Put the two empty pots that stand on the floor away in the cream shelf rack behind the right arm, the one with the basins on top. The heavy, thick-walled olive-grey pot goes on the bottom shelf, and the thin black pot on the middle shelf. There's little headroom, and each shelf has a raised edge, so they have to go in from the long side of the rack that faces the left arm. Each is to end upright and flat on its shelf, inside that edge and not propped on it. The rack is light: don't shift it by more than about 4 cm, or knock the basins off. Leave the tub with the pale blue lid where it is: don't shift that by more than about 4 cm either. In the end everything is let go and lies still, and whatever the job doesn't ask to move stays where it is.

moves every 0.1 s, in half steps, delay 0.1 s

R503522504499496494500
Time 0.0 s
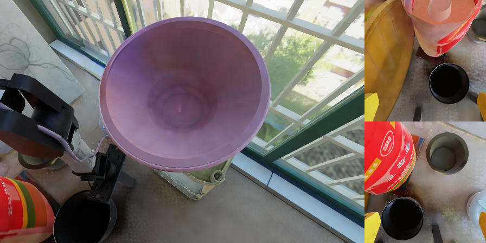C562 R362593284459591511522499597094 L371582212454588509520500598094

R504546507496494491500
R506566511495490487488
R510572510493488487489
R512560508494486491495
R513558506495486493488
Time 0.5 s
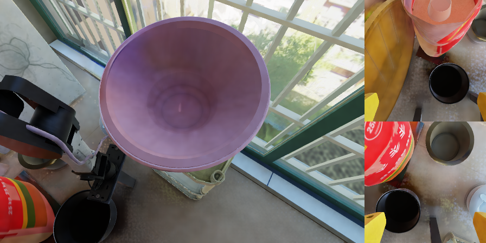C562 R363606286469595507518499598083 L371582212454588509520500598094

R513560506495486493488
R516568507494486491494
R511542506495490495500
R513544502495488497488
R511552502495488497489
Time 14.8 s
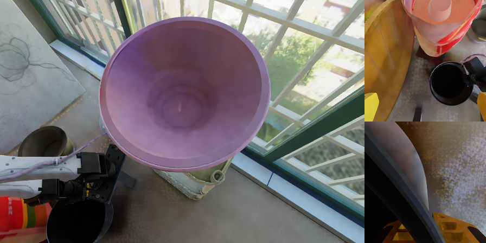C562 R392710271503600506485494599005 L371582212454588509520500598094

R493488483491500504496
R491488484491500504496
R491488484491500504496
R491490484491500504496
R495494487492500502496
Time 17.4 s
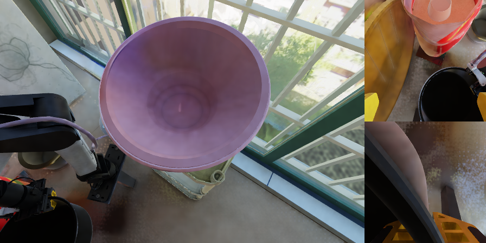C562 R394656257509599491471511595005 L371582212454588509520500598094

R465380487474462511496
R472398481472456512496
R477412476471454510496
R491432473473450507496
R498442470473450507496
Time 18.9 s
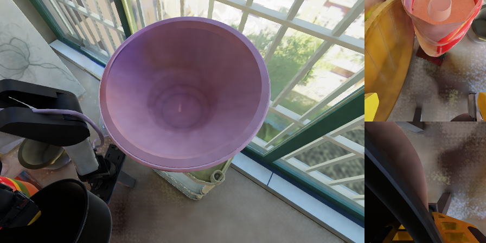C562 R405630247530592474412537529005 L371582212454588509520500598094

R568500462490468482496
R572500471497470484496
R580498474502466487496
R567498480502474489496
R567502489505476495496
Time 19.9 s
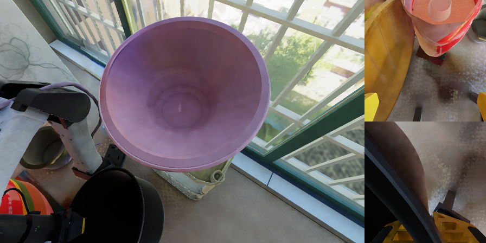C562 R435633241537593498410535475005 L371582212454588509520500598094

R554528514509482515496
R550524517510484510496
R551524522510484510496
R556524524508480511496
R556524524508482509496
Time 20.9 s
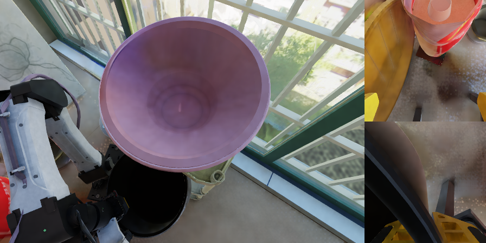C562 R456642253519597516423525442005 L371582212454588509520500598094

R560512545513478493496
R560512547516480491496
R558510547518482490496
R554510546520484490496
R547508542521488492496
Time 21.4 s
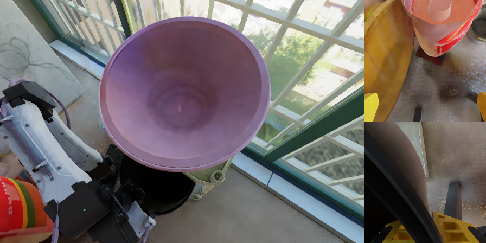C562 R466644261518596523436529429005 L371582212454588509520500598094

R542506535519492492496
R536504529517494493496
R532504526517496493496
R529504523515496493496
R529502523515496493496
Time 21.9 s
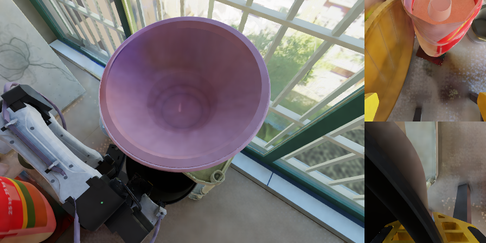C562 R471645266519594529443535426005 L371582212454588509520500598094

R529502523515496493496
R527502523515496493496
R524502520515496495496
R520502516513498495496
R519500513511500496496
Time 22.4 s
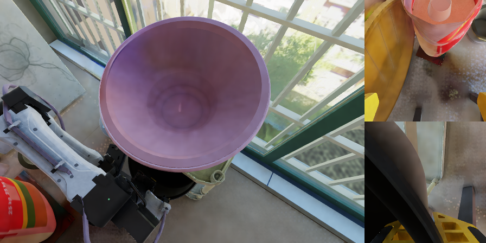C562 R473646268520593532446538425005 L371582212454588509520500598094

R518500509509502496496
R516498509509502496496
R516498509509502496496
R514500509509500496496
R512500508510500498496
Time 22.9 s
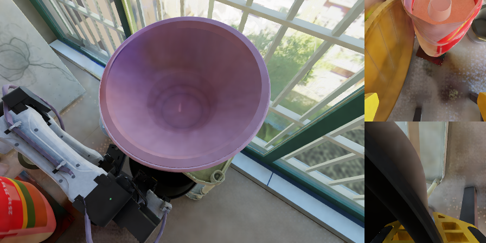C562 R474646269520592534447539425005 L371582212454588509520500598094

R509498504506500499496
R506496501
R506496499
R505496497
R504496497
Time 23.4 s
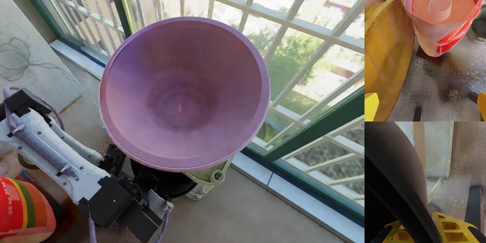C562 R475646270521591537447542427005 L371582212454588509520500598094

R503496495
R503496495
R503496495
R503496495
R503498495
R502498498
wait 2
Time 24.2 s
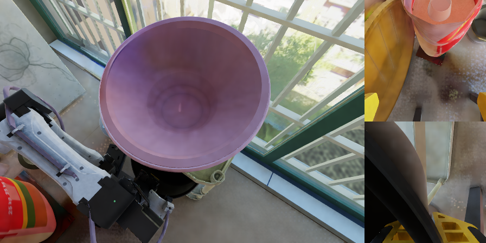C562 R475646270521591537447542427005 L371582212454588509520500598094

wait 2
R508502511502500498496
R519504523
R523512532
R520520537506504501496
R509532535507506503496
R499544535509506506496
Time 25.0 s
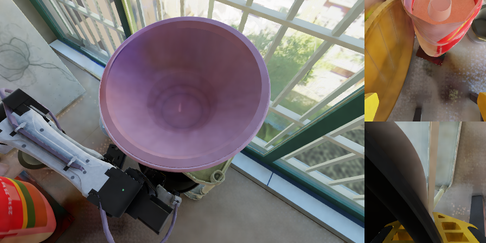C562 R481647273524591535451543424005 L371582212454588509520500598094

R492550530508506509496
R491552524508506509496
R488550521508506509496
R487548519508504509496
R487544519505504507496
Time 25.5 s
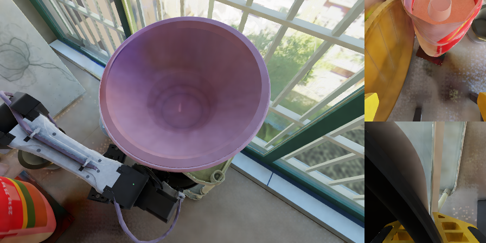C562 R483654276525590536450543425005 L371582212454588509520500598094

R487540519505502507496
R483530518505502507496
R482522514505502507496
R482516512505504505514
R484516509503502505510
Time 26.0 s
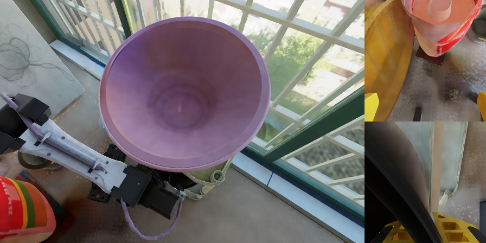C562 R484658277524590537450544426006 L371582212454588509520500598094

R481516508501502506522
R472524493492504512514
R469526488489504515523
R473522487489502515516
R478518484488502513523
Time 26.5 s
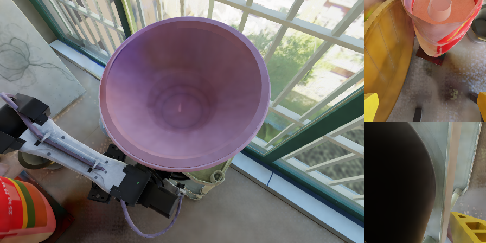C562 R485657280527586543451550429042 L371582212454588509520500598094

R483512485490502510516
R485508489491502508523
R487504488491502508517
R488498490493500505524
R490494490493500505516
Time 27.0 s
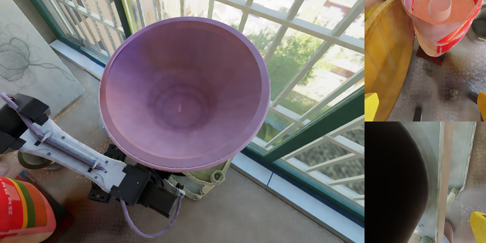C562 R484657280525588541449548429082 L371582212454588509520500598094

R494484489493500504507
R497476486490500502500
R505464485489500498500
R513456483491500496500
R515464485493500493500
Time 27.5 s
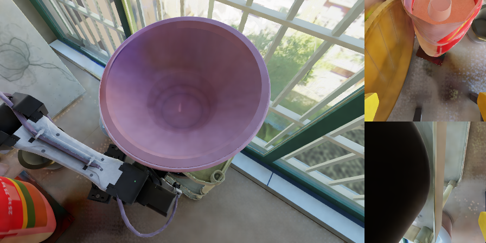C562 R480655280521589540447545428093 L371582212454588509520500598094

R515474485493498493500
R514482487493498495500
R514484487493500495500
R514484487495500495500
R512484489495498495500
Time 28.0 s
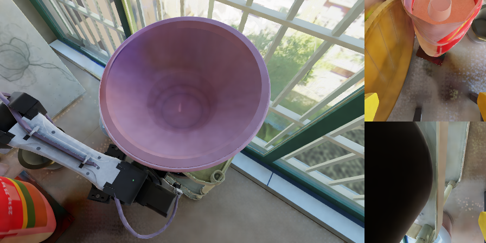C562 R481653280521589540447544428093 L371582212454588509520500598094

R510488490495498495500
R505494495
R502496498
hold
hold
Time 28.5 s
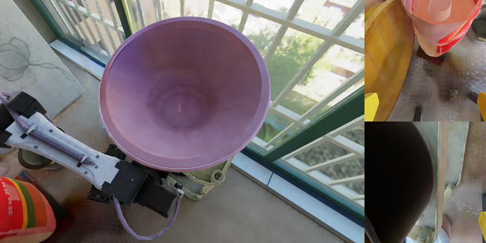C562 R482652279523590538448544427093 L371582212454588509520500598094

hold
hold
R497478496
R494458491
R494438479
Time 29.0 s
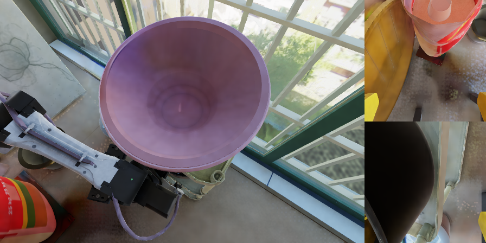C562 R481649279521590538448544427093 L371582212454588509520500598094

R489432467
R481432457
R476436450497494495500
R464458444499502496500
R454480442500512498500
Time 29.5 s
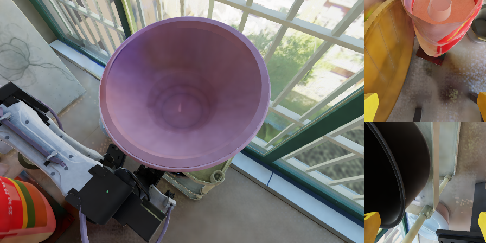C562 R476635271522590538445543429093 L371582212454588509520500598094

R464498460500510500500
R456508466500518502500
R444514464503528505500
R454514474503524505500
R447522482506524509496
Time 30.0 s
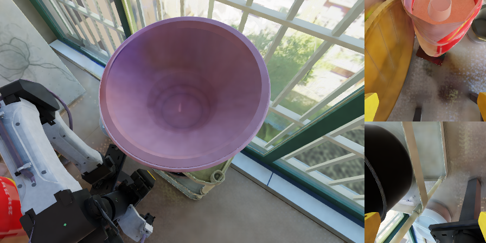C562 R467633261528590533434543439093 L371582212454588509520500598094

R435528482508532511500
R420530477509540513494
R418530478509542513500
R419528482509540513494
R418528486511540512500
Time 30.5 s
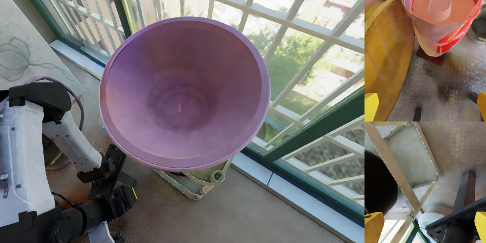C562 R454635254531591526417540461085 L371582212454588509520500598094

R419528492511540512495
R418528496513542512500
R419528502515542511495
R420526508516542509500
R422524516516542507495
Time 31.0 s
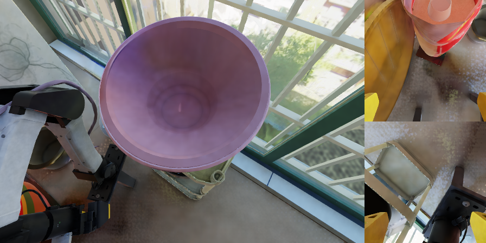C562 R437637249532593516406533492077 L371582212454588509520500598094

R422522520514542507500
R426520529513542506494
R427518535513542504500
R429520545513542502495
R433522550513542502500
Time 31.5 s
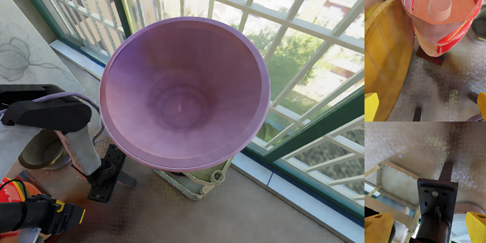C562 R420639252531595508407528526068 L371582212454588509520500598094

R438524555512540500500
R440526559512540500500
R462524544511526496500
R465526548509524496500
R458528553507528496500
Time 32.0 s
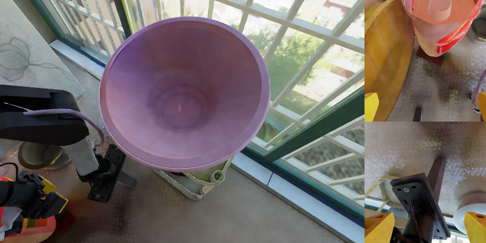C562 R408640262531595503419524553066 L371582212454588509520500598094

R464526546507524496500
R467530549507524496500
R460532553505530497500
R465530550505528495500
R465532552505526495500
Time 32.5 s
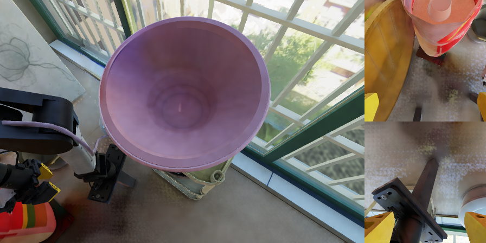C562 R398644271529596499433522571066 L371582212454588509520500598094

R458534553502528498500
R457532551502528498500
R458532553502526498500
R454534556502528500500
R456536556502528500500
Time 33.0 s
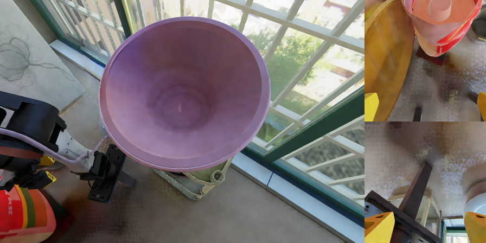C562 R389649282528596493449521583066 L371582212454588509520500598094

R456538556502528498500
R456542558502530498500
R453544560500532500500
R457546560500532500500
R457548560500532498500
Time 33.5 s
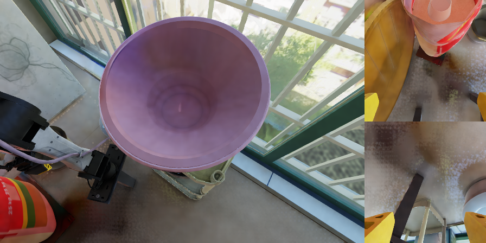C562 R379656294523597489467519592066 L371582212454588509520500598094

R456550558500532498500
R471540538499526496500
R473540538500526498500
R466546544498530500500
R458554553498536500500
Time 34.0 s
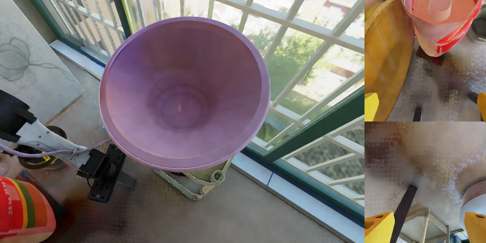C562 R370663304519597487481517597066 L371582212454588509520500598094

R474544534495528497500
R474544532496528499500
R467548539496530501500
R459558551494536501500
R476548533494528499500
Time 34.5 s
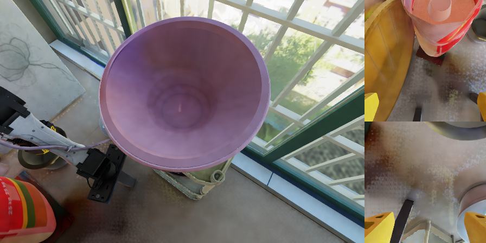C562 R362670315514598485497515599066 L371582212454588509520500598094

R476550531494528499500
R468552535494530501500
R459562549495536503500
R478552531494530499500
R478552531494530499500
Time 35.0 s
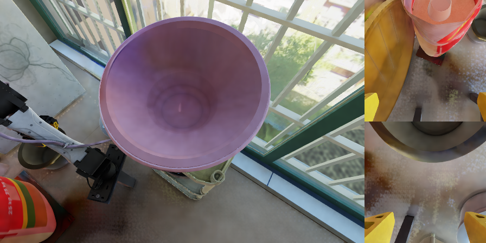C562 R354678324509598483513516598066 L371582212454588509520500598094

R471556536494532501500
R463566548495536503500
R480556531492528500500
R479558529492530502500
R472558534493530504500
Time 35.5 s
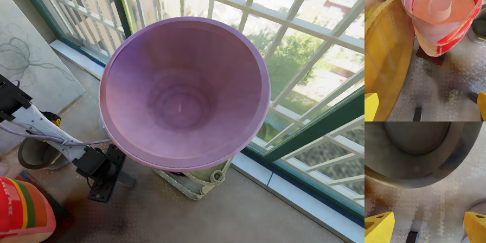C562 R347686333503598483527516595066 L371582212454588509520500598094

R469564539495532503500
R480560531492530500500
R486554523492526500500
R489548516492524500500
R493544514494520499500
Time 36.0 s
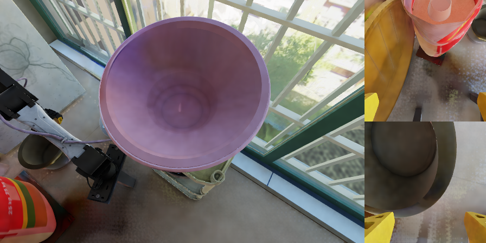C562 R341693341497598483540517590066 L371582212454588509520500598094

R496542509494518499500
R497542507494516499500
R499540506494516499500
R499540506494516499500
R501540506492514500500
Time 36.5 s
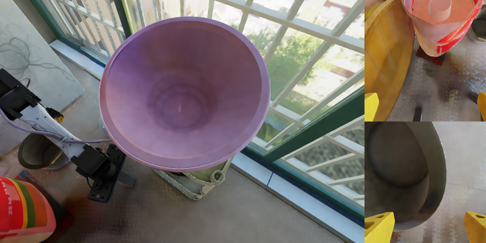C562 R338696344495598484545517587066 L371582212454588509520500598094

R501540504492514500500
R504536499491512498500
R507532496493510497500
R507530493493508497500
R509530492493508497500
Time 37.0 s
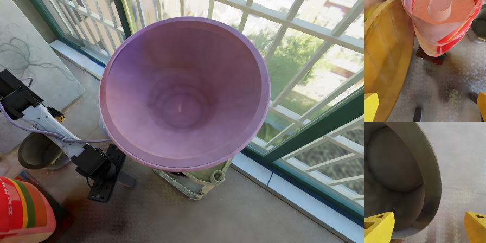C562 R337697346493598484548518586066 L371582212454588509520500598094

R509530492493508497500
R511530492493506497500
R509526492493506497500
R507516495496504499500
R504506497
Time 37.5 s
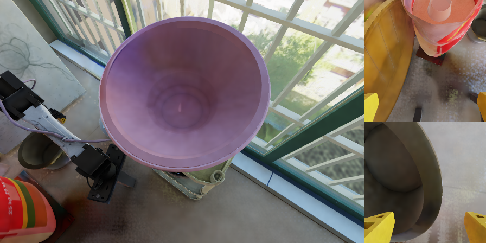C562 R337700345494598481551519584066 L371582212454588509520500598094

hold
R504502497
R504502497
R504502497
R504502497
R504502497
R504502497
R504502497
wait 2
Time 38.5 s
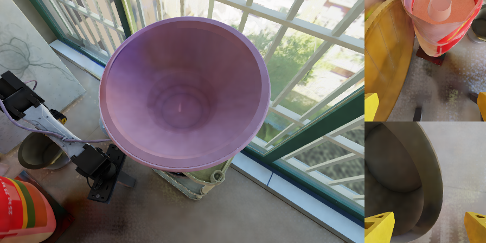C562 R338701345493598481551520584066 L371582212454588509520500598094

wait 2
R498518502
R495536503
R494562501
R490576502
R484570501
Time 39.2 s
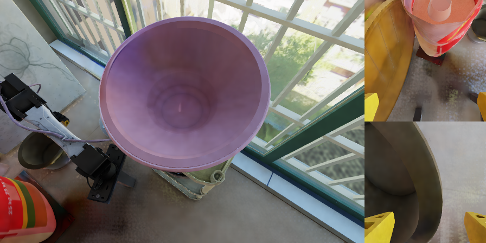C562 R338708344494598480551520583066 L371582212454588509520500598094

R480560500
R478544500
R478534500
R480522500
R478514500
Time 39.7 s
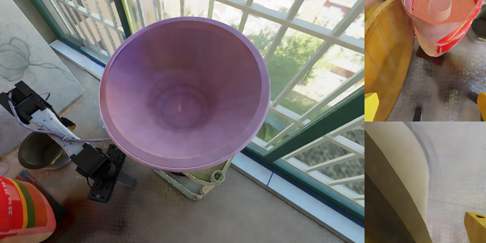C562 R339721344495598480552520583066 L371582212454588509520500598094

R478504500
R478500500
R478498500503498504490
R478498500503498504490
R480498500502498502495
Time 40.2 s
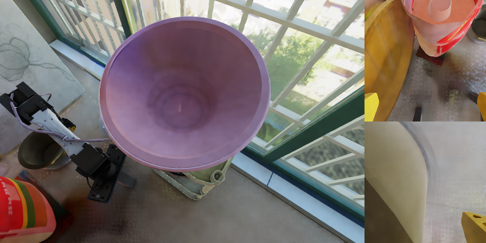C562 R339722344494598480553520583059 L371582212454588509520500598094

R481498498
R487498496
R493498495
R498500498500500500460
R502500500500500500460
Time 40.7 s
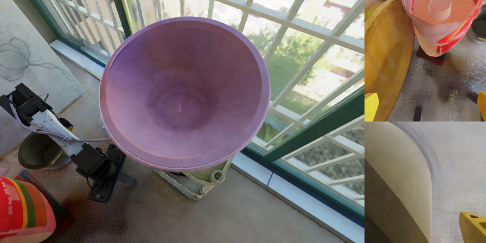C562 R335722344493598481551520583045 L371582212454588509520500598094

R502500502502500500466
R508502509504502497477
R508502509502502498477
R507502507502500498477
R505490505
R505480505
R505460505
R503440505
R503422505
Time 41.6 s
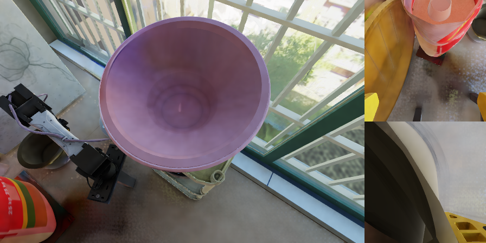C562 R335722343493598480551521583024 L371582212454588509520500598094

R498406509
R486412511503498505490
R472420514502498512490
R465424511501498516490
R464426511501498516490
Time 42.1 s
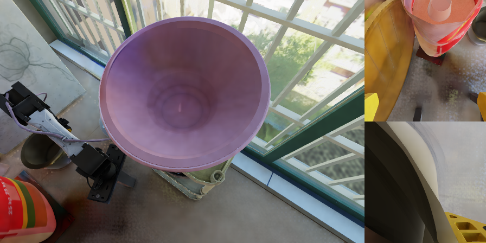C562 R340719342500598481553516584024 L371582212454588509520500598094

R464426511501498516490
R464426511501498516490
R461428510500498518490
R455434509500498520490
R453442507498500521490
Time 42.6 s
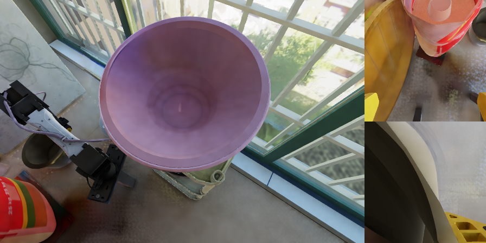C562 R341717343502598483553513584024 L371582212454588509520500598094

R458454504496500519490
R469472498495500515490
R482490493494498509490
R491500496
R494502499
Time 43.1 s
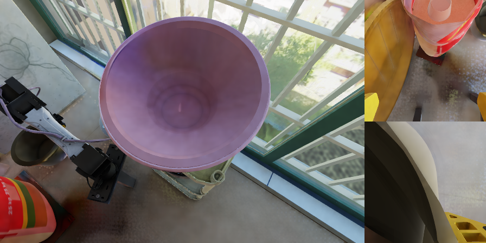C562 R336710344495598482551518584024 L371582212454588509520500598094

R496502503
R496502503
R496502503
R496502503
hold
R502504500
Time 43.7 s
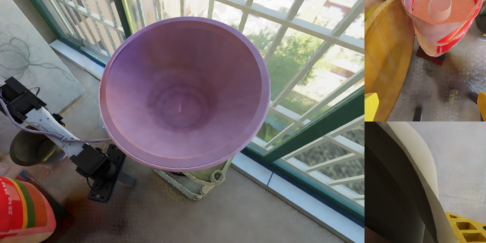C562 R335710344493598482551519584024 L371582212454588509520500598094

R504506499
R504506499
R504506499
R525496493497492496490
R544488485497484495490
R571478476495474493490
R584464471495468493490
